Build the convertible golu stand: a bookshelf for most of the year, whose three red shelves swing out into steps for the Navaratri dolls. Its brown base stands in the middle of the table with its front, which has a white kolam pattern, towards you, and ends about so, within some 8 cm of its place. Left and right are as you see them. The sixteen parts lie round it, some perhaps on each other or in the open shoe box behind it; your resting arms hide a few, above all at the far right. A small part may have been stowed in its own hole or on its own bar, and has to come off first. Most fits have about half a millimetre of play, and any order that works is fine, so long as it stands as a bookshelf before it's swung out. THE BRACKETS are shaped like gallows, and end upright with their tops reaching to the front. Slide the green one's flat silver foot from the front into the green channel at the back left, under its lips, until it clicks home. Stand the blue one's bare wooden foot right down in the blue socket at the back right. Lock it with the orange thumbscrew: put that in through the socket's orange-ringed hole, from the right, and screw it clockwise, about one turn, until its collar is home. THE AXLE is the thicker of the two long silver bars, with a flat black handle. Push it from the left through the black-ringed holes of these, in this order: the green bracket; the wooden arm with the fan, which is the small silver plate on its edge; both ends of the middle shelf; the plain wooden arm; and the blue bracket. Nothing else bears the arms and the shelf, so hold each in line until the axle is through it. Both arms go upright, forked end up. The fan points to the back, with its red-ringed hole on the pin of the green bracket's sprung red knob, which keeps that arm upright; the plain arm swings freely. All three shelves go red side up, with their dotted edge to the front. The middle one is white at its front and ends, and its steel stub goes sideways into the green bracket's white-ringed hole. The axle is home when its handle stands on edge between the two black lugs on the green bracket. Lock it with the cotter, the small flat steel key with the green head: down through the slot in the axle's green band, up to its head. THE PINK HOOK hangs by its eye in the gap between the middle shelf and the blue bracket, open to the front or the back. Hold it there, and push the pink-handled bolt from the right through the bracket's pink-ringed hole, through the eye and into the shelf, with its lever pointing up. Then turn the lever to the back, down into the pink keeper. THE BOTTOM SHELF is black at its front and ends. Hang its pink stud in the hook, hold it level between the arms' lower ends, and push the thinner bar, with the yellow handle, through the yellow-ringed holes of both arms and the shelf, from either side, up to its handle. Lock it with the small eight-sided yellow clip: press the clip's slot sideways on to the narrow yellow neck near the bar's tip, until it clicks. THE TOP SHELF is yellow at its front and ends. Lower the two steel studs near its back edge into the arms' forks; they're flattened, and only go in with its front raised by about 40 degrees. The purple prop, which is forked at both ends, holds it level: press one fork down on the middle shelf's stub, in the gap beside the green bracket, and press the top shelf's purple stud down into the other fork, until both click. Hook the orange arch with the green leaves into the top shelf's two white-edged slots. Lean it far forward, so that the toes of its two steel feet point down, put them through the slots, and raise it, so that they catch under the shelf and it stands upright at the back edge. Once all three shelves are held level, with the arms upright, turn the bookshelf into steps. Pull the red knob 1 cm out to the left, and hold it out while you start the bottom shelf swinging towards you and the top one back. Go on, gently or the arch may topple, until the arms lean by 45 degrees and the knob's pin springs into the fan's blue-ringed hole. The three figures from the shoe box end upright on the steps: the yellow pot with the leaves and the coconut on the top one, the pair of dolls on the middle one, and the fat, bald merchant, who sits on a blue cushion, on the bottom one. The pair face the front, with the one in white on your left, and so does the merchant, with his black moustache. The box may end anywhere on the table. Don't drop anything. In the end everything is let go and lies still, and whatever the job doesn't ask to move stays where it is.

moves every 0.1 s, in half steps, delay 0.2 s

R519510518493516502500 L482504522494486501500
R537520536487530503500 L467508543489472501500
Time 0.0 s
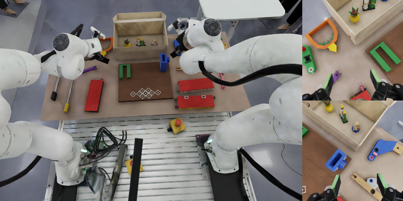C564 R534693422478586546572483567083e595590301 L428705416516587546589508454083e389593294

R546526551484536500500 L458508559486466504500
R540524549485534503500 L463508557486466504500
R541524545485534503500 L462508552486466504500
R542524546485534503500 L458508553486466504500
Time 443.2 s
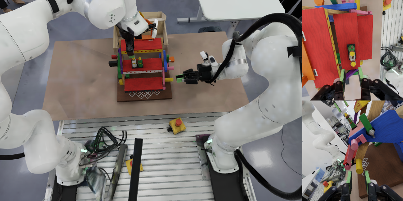C564 R532704381402514490498550587032e594592326 L474663391499600499507499400031e391593305

L448478550499494504506
L458496551499496504505
L475494534
L472494537500498500505
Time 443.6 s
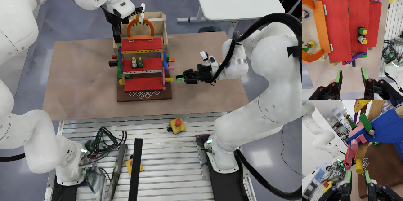C564 R532704381402514490498550587032e594592326 L461654401495600498513499401046e391594306

L466500544499496502505
L453504562500494503505
L472500539
L477500533499498502500
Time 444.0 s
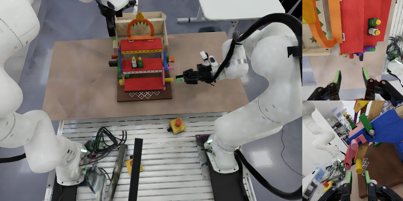C564 R532704381402514490498550587032e594592326 L453654410494600498515499401051e394594309

L467502543497496503500
L453504562
L474500541499498502500
L482506537499496502507
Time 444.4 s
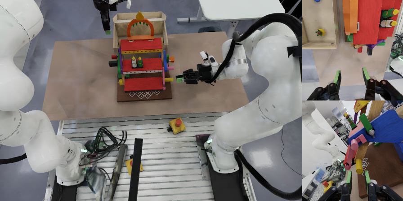C564 R532704381402514490498550587032e594592326 L446654419492600498518499402051e398596313

L479516547499494502507
L468526567499494502505
L484514544
L502522535500496503500
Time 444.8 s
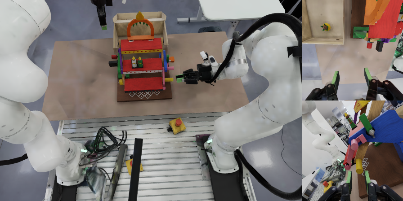C564 R532704381402514490498550587032e594592326 L440657429491600497521499402058e403598319

L508538538500494503500
L506558555499494504500e526530550
L508536538e512520536
L511528527500496500500
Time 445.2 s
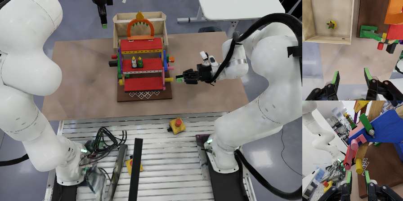C564 R532704381402514490498550587032e594592326 L439664437489599496525499403058e408602325

L521538525502496501500
L527564536500494503500
L520546529
L516534524500496500500
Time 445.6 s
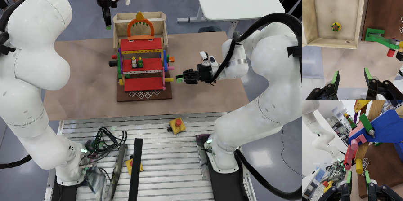C564 R532704381402514490498550587032e594592326 L442673443488599495527499404058e411606332

L518538525500496500500
L526564535500496503500
L524548528
L522536521500498500500
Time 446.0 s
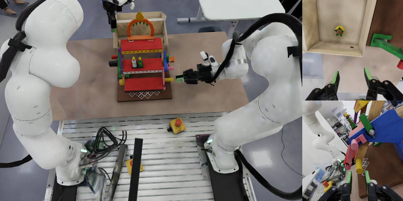C564 R532704381402514490498550587032e594592326 L445683449486599495530499405058e416612338

L520540519500496500500
L527566527
L525548520500498503500
L522536518e504528527
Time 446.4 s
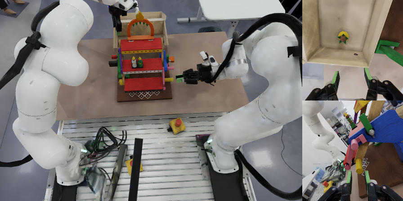C564 R532704381402514490498550587032e594592326 L449693453485599494532499405058e420618343

L522542518500496500500e503532528
L525562523
L523548519
L521528512
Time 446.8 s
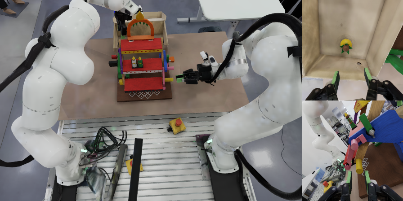C564 R532704381402514490498550587032e594592326 L453703457485599494534499406058e422624348

L515524510500498500500
L515534510
L517528511
L511516509
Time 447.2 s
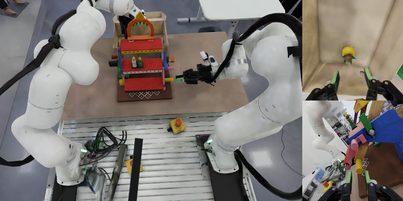C564 R532704381402514490498550587032e594592326 L457711460484599494534499406058e424630352

L508512506
L509514505
L510514506500498500500
L510512506
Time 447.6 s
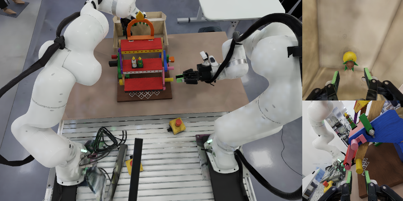C564 R532704381402514490498550587032e594592326 L458715461484599494534499406058e425634354

L509512505
L507508504
L504502501
hold
